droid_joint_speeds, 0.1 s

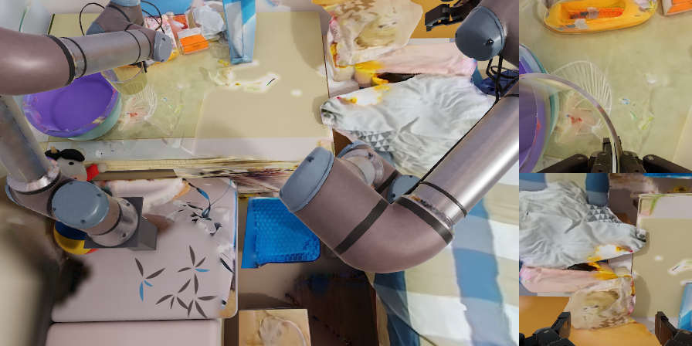R joints 44 -128 110 -93 -71 -42, 366 -486 612, 47 -2 -88, 1 100 -1, 87. L joints 67 -71 110 -126 -83 150, 548 368 242, -2 13 -99, 13 -98 -13, 5. Camera -234 -23 1217, 36 -1 -93, -2 -100 1

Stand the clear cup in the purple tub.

[0.00, 0.00, 0.00, 0.00, 0.00, 0.00, 0.00, 0.60, 0.12, -0.12, 0.00, 0.03, 0.10, 1.00]
